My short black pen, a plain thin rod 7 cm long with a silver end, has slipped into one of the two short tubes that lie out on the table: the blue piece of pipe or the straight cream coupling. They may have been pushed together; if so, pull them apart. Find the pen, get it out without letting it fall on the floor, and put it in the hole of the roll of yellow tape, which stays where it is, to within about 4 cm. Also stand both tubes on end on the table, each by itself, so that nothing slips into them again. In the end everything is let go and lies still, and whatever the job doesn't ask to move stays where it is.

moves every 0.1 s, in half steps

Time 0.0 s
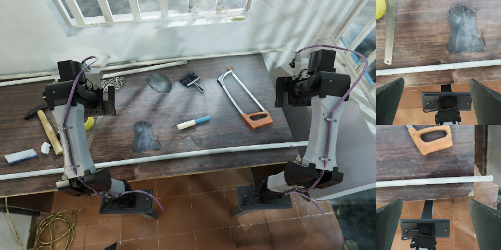C563 R590668356500586552600498503087 L419673351500588547600499502087

R490508503498504500500 L510508503502506500500
R482516507494510500500 L522516505504510500500
R463534514488520501495 L541530511510522501495
R453544519484532501495 L559534512514530501495
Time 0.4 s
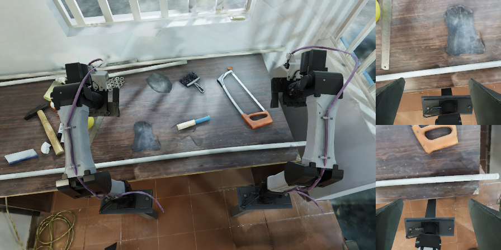C563 R585671357500588548600499501084 L422678353502588548600499496084

R461544519486532501500 L556526506514528499500
R462544522486538501500 L560528508512532497500
R458544521486542499500 L565534512514534495500
R456544521486540501500 L567534511514536495500
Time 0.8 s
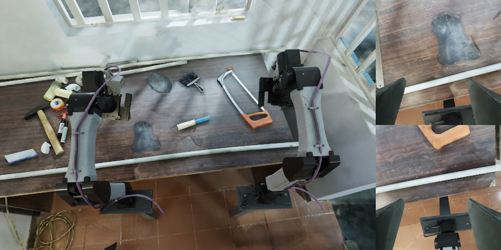C563 R577679360505592538599500488083 L431686356510585552598500481083

R454548521486542501492 L570536507512538495493
R453550519486544503492 L572536509515540493493
R453546517486540503495 L568534509515538493500
R451550517484542503495 L570536509513538493500
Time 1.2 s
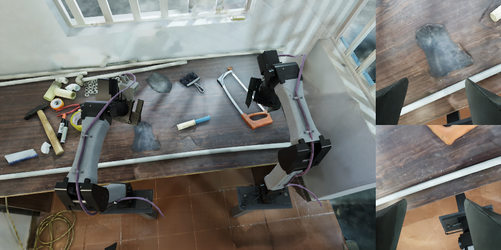C563 R569686363508595530596500473076 L440693358519582554594500466076

R449550519484542503495 L574536509513540491500
R451542521488540505500 L572532509513538491500
R448538525490540505500 L572534507513540491492
R442534526491542507500 L576536509513540489492
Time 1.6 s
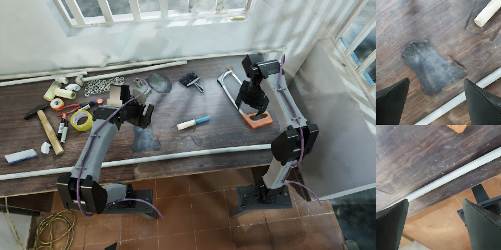C563 R561695365511598516590497456071 L450701361531578555587500451073

R442530524493538510500 L570534507511540491495
R438534524493538512492 L572538507509540489500
R434536526493538514492 L576546509509542489500
R436534524493536514495 L572546505507540490500
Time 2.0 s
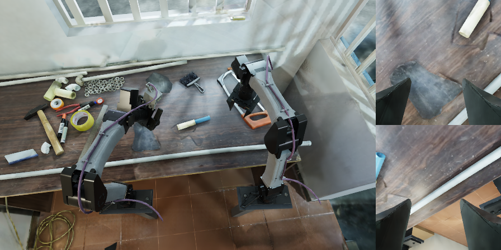C563 R551704369510599506580496440064 L461709365545572553575501434068

R432538526491536515495 L574548503505542488493
R430538529493538518500 L578544507507542488493
R432534530495536516500 L574542505507540488500
R428536529495536518500 L574546503505542486500
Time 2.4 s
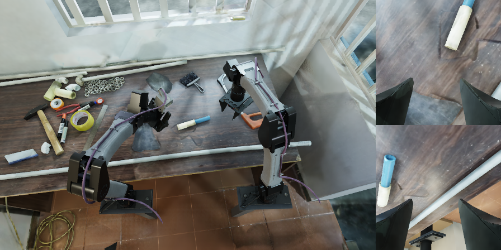C563 R542712371504600498569496427060 L471717368557568547563501422062

R426538531495538518500 L576546505505544486500
R430536529495536518500 L572544501505542486500
R428538529493536520492 L568546497505540486493
R426538529495538520492 L566544498505538486493
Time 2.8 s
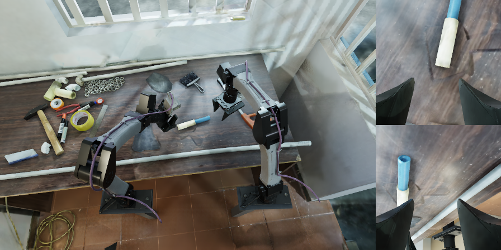C563 R534718374497600494557497418057 L480725370566564539551500414059

R430536527495534520495 L558542498503536488500
R437534520493530518500 L545532493501528490500
R449534515493526514500 L532516494503522490500
R457534509493522512500 L526504496505516490500
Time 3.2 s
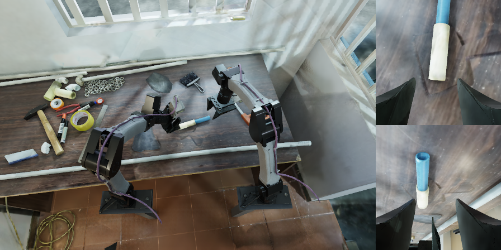C563 R526724379488599494545500410052 L486732371572562531540499409055

R466532504493518510500 L522504493503514492500
R472530500491514507500 L519506491500512494500
R478526499492512505500 L517506491500512494500
R480526499494508504500 L516502493500510494500
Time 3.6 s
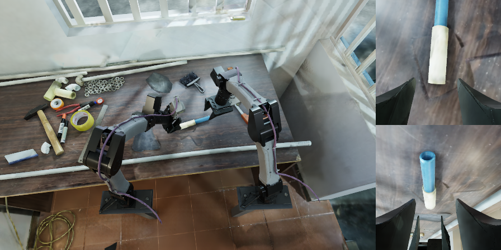C563 R522727380483598494537500407052 L487733371574561530538499408055

R482526499496506502500 L515500491500510496500
R484528499496504502500 L515500491500508496500
R486530497494504502500 L515498493500508496500
R488528497494504502500 L513498493500508496500
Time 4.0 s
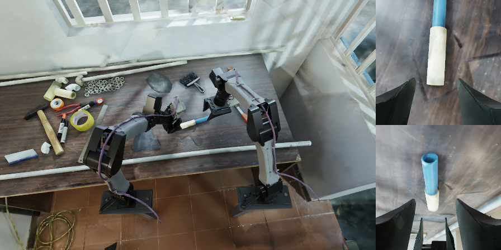C563 R521730381482598494535500406052 L487733370575560529537499407055

R490522495 L510498495500506496500
R490516495 L508498497502504496500
R492512495 L504498498
R492512497
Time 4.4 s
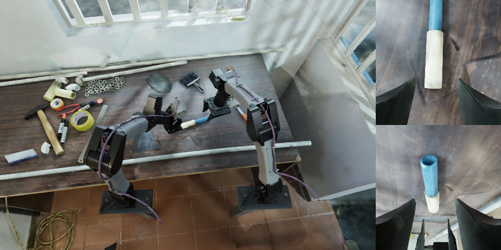C563 R520731381482598493534499406052 L489733370576559528535499406055

R492512497
R492512497
R492510497
R496506498
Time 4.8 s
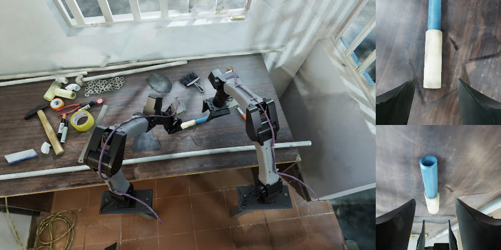C563 R520732380482598492534499406052 L489733370576559527534499406055

hold
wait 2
R500516504 L502512506
R499530508 L501524512500502500500
R499538508 L501536510
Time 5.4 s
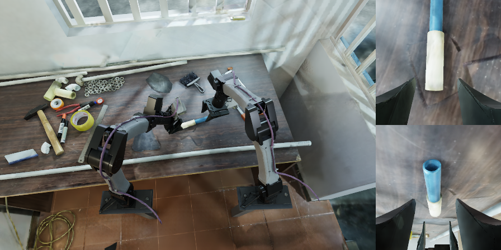C563 R519735382481598492534499406052 L489735371577558527534499406055

R502536506 L501538508
R502528506500500500500 L501526508
R502520506 L500522506
R504512502 L500516502
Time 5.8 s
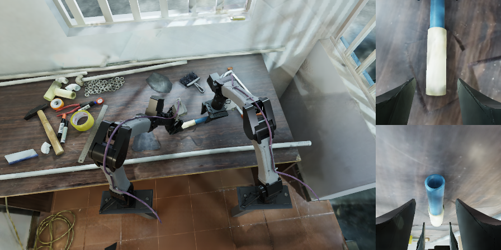C563 R518740382481598492534499406052 L490739372577558527533499406055

R504510502 L500516500
R504512500 L498518500
R504516502 L498520500
R504518500 L498522498
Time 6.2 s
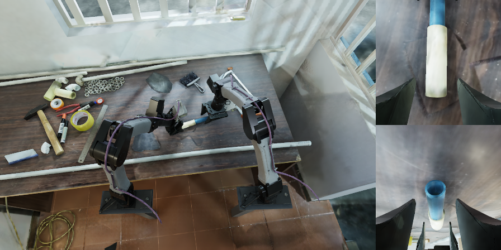C563 R518742382481598492534499406052 L490742372577558527533499406055

R504514500 L498516500
R504508500 L498512500
R504502500 L498508500
R504500502 L498506500
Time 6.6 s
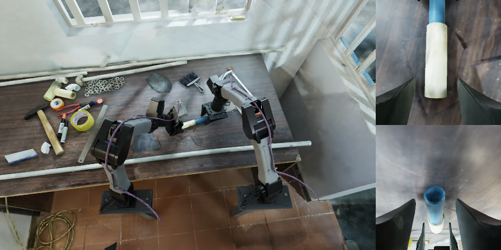C563 R519743382481598492534499406052 L490743372577558527533499406055

R504500502 L498506500
R504498502 L498504500
hold
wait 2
R500498500502500500460 L498502502500500502460
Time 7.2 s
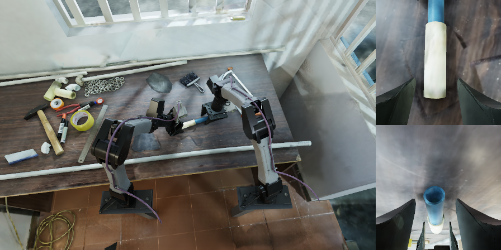C563 R519743382481598492534499406044 L490743371577559526533499406047

R500498500502500500460 L498500502500500500460
R500498500500500500474 L498500502500500500476
R502496500500500500488 L498500502500500500487
R500496500500500500489 L500500502500500500487
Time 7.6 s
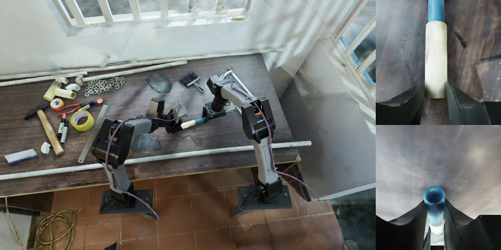C563 R519744382481598492534499406021 L490743371577559526533499405028

R500496500500500500489 L500500502500500500487
hold
hold
hold
hold
hold
R500496502
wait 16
R502498502 L496498500
R506498504 L492498497
R510498505 L486498495
R516496507 L482498495
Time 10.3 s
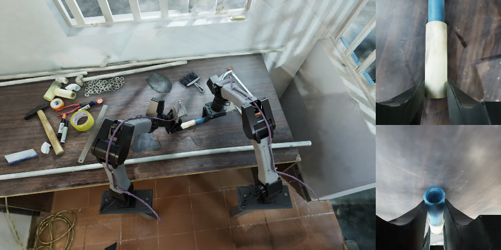C563 R518744382481598492534499406021 L490743372577558526532499405028

R519496509 L478496493
R525496512 L475496490
R531496512 L471496490
R535496514 L467496488
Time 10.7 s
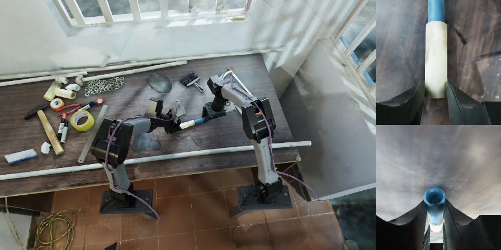C563 R519743382480598491533499406021 L488743371578558524532498405028

R541496517 L465496488
R531496512 L471496484
R522496507 L473494482
R522496507 L473494482
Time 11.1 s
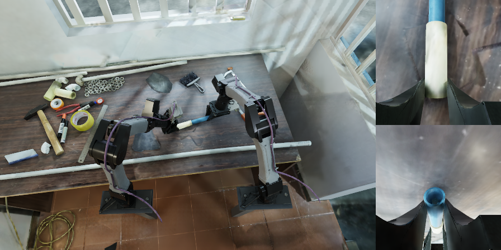C563 R523743384480598492533499406021 L485743371577558525532498405028

R522496507 L473494484
R521496509 L477494482
R516496507 L483494483
R512496507 L489494483
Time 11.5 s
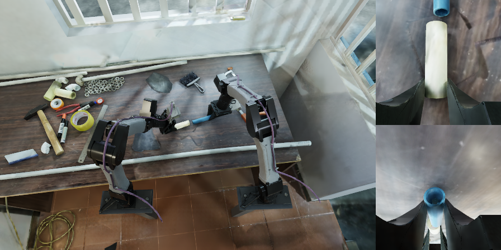C563 R525743385480598491534499406021 L482743371577559526533499405028

R510496505 L491494483
R508496505 L491494483
R508496505 L491494483
R510496505 L495494488
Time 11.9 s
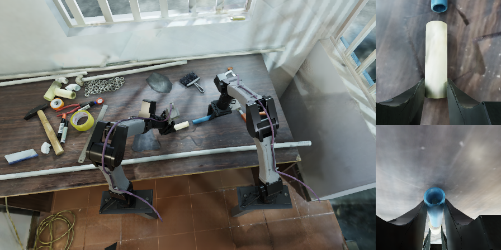C563 R525743385480598491534499406021 L481743369577559526533498406028

R508496505 L498494494
R506498504 L500494498
R504498504 L502494500
R502498502 L502496500
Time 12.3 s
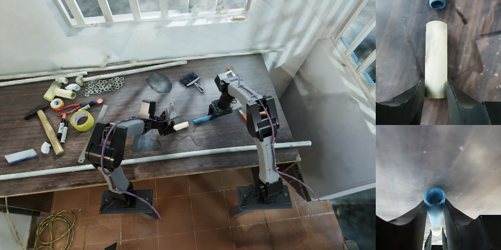C563 R526743385480598492534499406021 L481743369577559526533499406028

hold
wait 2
R498488498 L498490498
R498480494 L496480498
R495462488 L488458497
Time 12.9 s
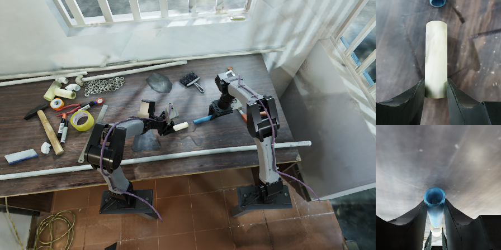C563 R527742384481598491534498406021 L480742368576559525533498406028

R489446481 L482440501502502500490
R475448460 L477430514503506508490
R464458443 L478424533507512515490
R453482419 L477432549511518521490
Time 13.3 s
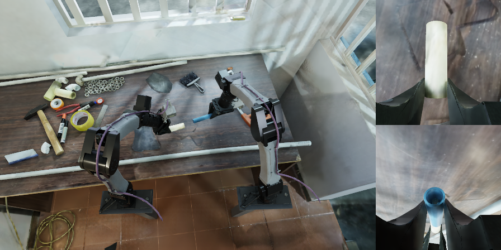C563 R525731379480598494535502406021 L475734364573566517531490405028

R448502408494502498490 L472446554512522527490
R459512425494504498490 L474468552514518525490
R461514429494506498490 L470486552512520531490
R459514429496508498490 L463490546506520536490
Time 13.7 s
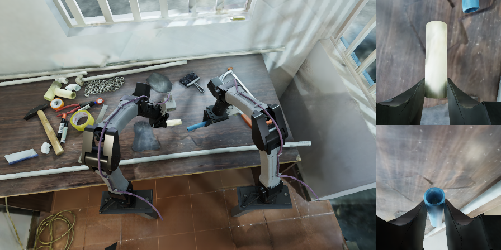C563 R518730368480598494536502407021 L471726367566575509522493403028

R464516437494506498490 L469490548508518531490
R456522437494506498490 L466490552510520533490
R450532441494506498490 L461490547505520538490
R459532447494506498490 L467496546508516533490
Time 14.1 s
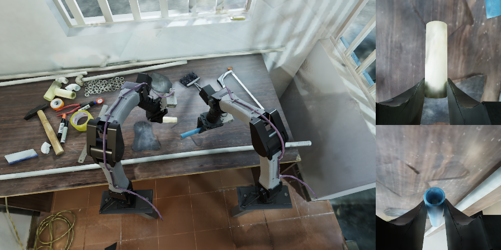C563 R510731359480598494536502407021 L466722371555584503513495401028

R461540449494506498490 L465500548510520535490
R463546451494508498490 L461502541505522540490
R471556458494506496490 L457506547505526546490
R482564463492506495490 L453508549507528551490
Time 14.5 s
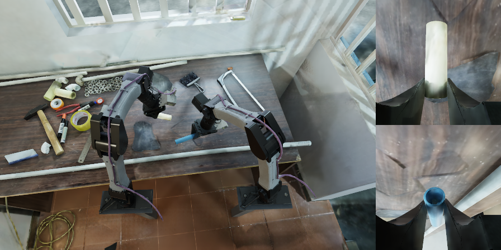C563 R504735355479598495536503407021 L460721375539592498504496400028

R496564476492506495490 L453508547509530553490
R505564478490506493490 L453506547509530553490
R505554478491504491490 L453504547510530553490
R506550476491502491490 L451504547510530553490
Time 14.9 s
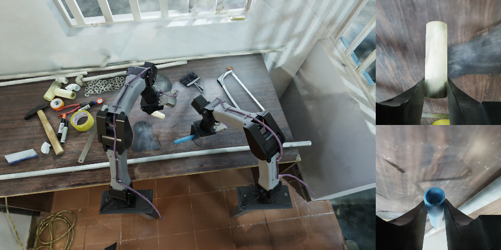C563 R503738355478597497534505406021 L453720380517599497491498400028

R506548476491502491490 L451504545510530553490
R506548476489502491490 L449502547512530553490
R506546476489502491490 L449506545512530555490
R506546476489502491490 L449506545512530555490
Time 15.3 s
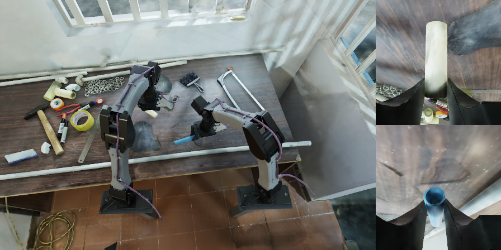C563 R503740354479598496534503406021 L445719385494600501478500403028

R505538478490500493490 L451512545514530555490
R503522488494500496490 L449522543514530555490
R500508496 L446528532510528557490
L446518528512528557490
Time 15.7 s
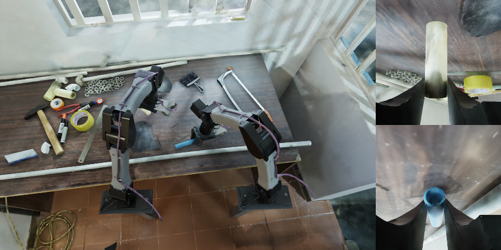C563 R504743352482598493534499406021 L439724391474596512465502406028

L448510531516528555490
L452500525517526551490
L465486518513520541490
L475486512510514533490
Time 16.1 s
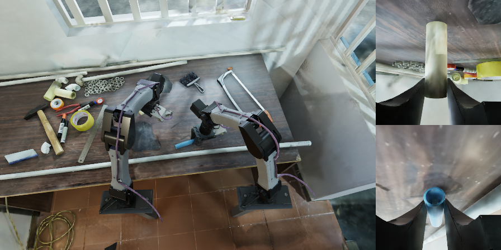C563 R504744352482598492534499406021 L432728394459589522454500411028

L483490513508510525490
L487496509507508520490
L491498507507508518490
L494496506505506516490
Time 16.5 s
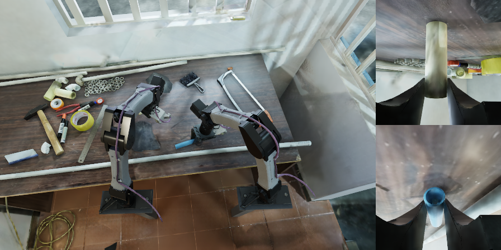C563 R504744352482598492534499406021 L431730395455586525451500413028

L496494506505504514490
L498500504503502512490
L498504504503502510490
L500504502501502510490
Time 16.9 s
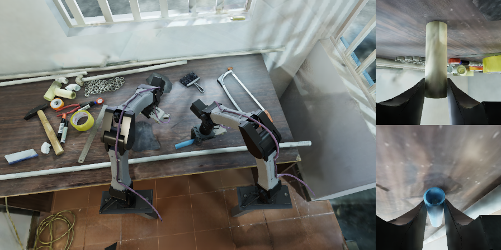C563 R504744352482598492534499406022 L430730396453584527450500413028

L500502500501502508490
L502502498501502508490
L502502498499502508490
L502502500499502508490
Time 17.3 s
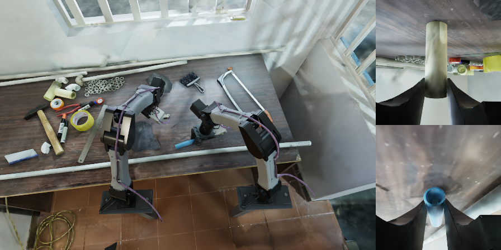C563 R504744352482598492534499406022 L430730396453584527450500413028

L502502500500502506490
L502502500500502506490
hold
hold
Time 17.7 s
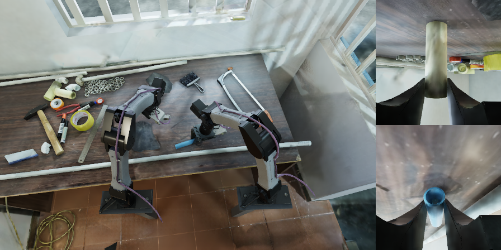C563 R504744352482598492534499406022 L430730396452583528449499414028

hold
L498504502
L500504500
L500504500
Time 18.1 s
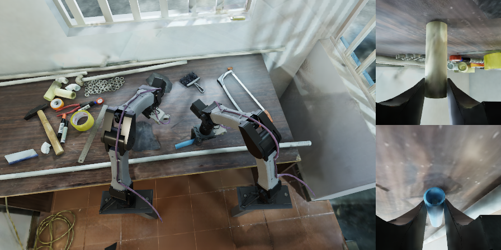C563 R504744352482598492534499406022 L430729396451582528449499414028

L500506500
R500500500500500500521 L500504500498500500527
R500500500500500500521 L500504500498500500527
R500500500500500500516 L500504500500500500520
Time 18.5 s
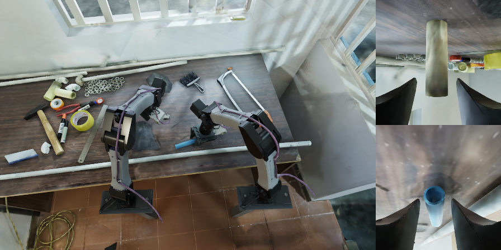C563 R504744352482598492534499406041 L430730396451582528449499414053

hold
hold
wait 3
R500490500 L502492498
R500480500 L504484496
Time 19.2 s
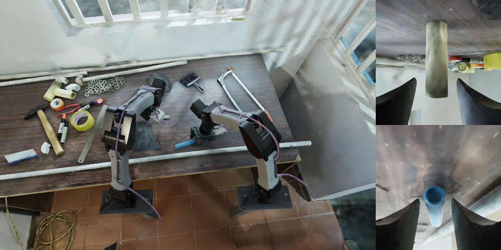C563 R504744352482598492534499406041 L430730396451582528449499414053

R502452502 L510460495
R502424506 L516436493
R513394517510490501500 L522404501508498499500
R528374528518482501500 L523378510514496495500
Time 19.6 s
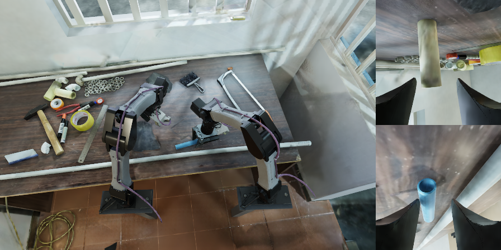C563 R507738348488598486535491407041 L432725392449583522448490415053

R558370532524472498500 L526364506518494493500
R582378538526464494500 L528360498519490491500
R588396536527462492500 L535390480519484487500
R582408534527462492500 L544422469519478483500
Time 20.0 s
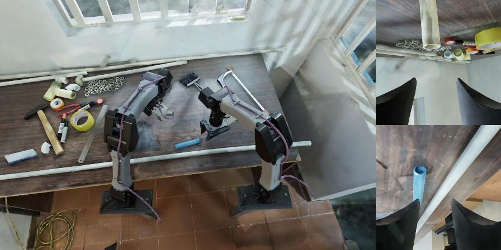C563 R519723350495599489548493413041 L437711390448583520450490414053

R574416527525464492500 L545452457515474483500
R574418525525466492500 L551470449513470479500
R574418525525466492500 L556484442512466475500
R577416523525466492500 L560494436510464473500
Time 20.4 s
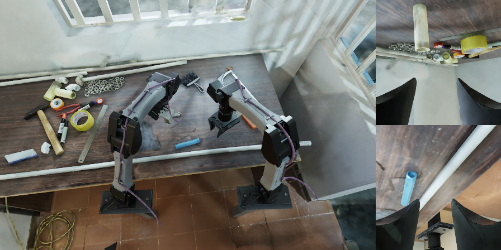C563 R529715351502600494561494421041 L444709381449585515458491410053

R555432522522474495500 L545490455512470477500
R557432520522474493500 L545494453510470477500
R565430516523474491500 L548498443508468476500
R577420519525472492500 L557502430506464474500
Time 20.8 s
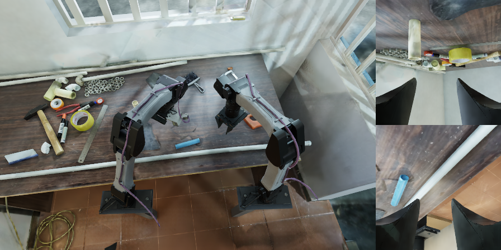C563 R538709352507600500570495429041 L451711374453588511468495405053

R559430518522478495500 L544500445503472478500
R561430516522476493500 L544502441501468478500
R567430513521474491500 L550506437502466476500
R579422513523472491500 L559510432502464476500
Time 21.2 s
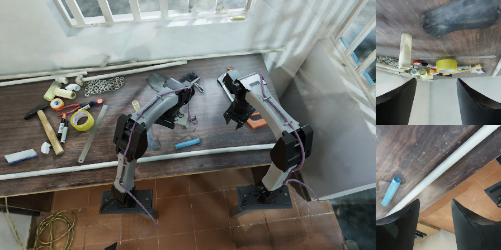C563 R546703353510599506578496437041 L459713366458591507479498402053

R583414514527470492500 L572520437500464474500
R585414512529466490500 L576524447500462474500
R584416510527466490500 L577528455500460474500
R582420507525468490500 L584536466500460476496
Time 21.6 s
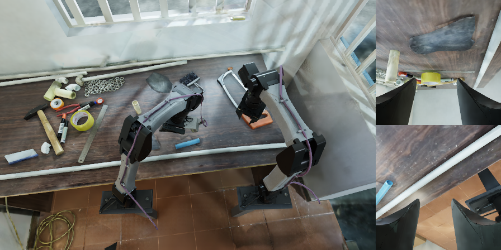C563 R558693355511598517585500448041 L469718358465594501492498400053

R578424505523468489500 L592534476502460474500
R576424503523468489500 L598532480504460472500
R556438500519476491500 L571518485501468478500
R544448499516482493500 L571518485501470478500
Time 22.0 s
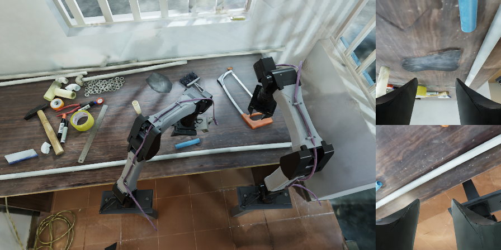C563 R567687356512596525591499459041 L480725355472596497506499400050

R536454496514484495500 L579520487504468476500
R536454498514488497500 L589526484504466476500
R528454496514490499500 L571518485501472480500
R518460495514494499500 L563516486501474482500
